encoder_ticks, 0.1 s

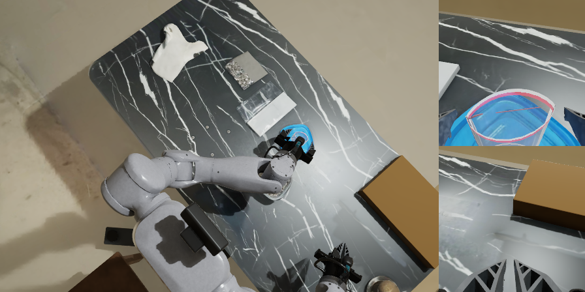R joints 13 26 -45 -133 66 16 -7, 353 -297 180, 78 22 -59, 29 -96 2, 6. L joints 69 -83 -42 -84 -52 19 68, 528 44 70, 79 21 -58, 26 -97 1, 83. Camera 76 -31 1351, 16 18 -97, 76 -65 0
2194,2344,1536,539,2796,2227,1969,6,2838,1098,1568,1090,1457,2266,2819,83

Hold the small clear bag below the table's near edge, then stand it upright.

2194,2344,1536,539,2796,2227,1969,4,2839,1094,1568,1093,1461,2261,2822,74
